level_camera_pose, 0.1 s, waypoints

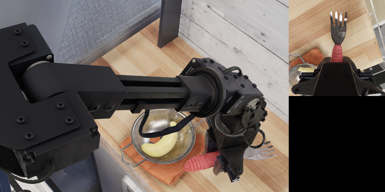R 104 543 253, -2 100 -2, 26 -2 -97, 22. Camera 605, 0 84 55, 100 0 0
R526636313498600498526498403022

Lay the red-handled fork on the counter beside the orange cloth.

R527638311500600499524499403000
